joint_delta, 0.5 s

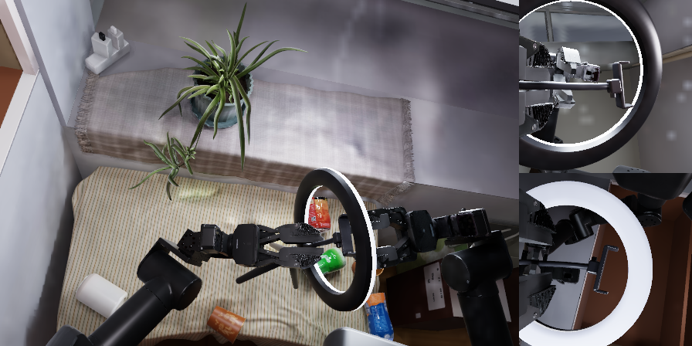R joints -15 -42 11 -106 -47 1 86, 339 -100 453, -28 96 5, 94 27 20, 34. L joints -12 31 -41 -95 47 -30 -59, 337 -38 410, -1 -89 45, -99 -5 -12, 10. Camera 113 234 1133, 44 -18 -88, 5 -97 23

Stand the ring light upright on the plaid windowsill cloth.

R495495499501490504492499 L472484495531500485455490
